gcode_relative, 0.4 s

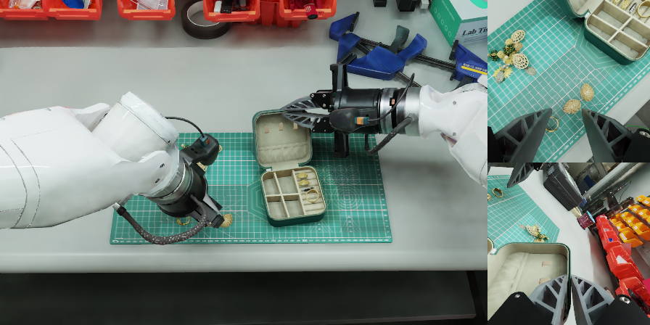R 629 -103 98, 31 89 -33, 65 5 75, 4. L 478 47 51, 27 -24 -93, -71 -70 -2, 32. Camera 2 0 850, 57 -3 -82, -4 -100 0

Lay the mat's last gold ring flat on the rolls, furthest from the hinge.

T1 G91 G1 X0.0 Y0.0 Z0.0 A0.0 B0.0 C0.0 S0.0
T2 G91 G1 X-1.8 Y16.0 Z0.3 A-2.3 B-2.0 C2.9 S33.9
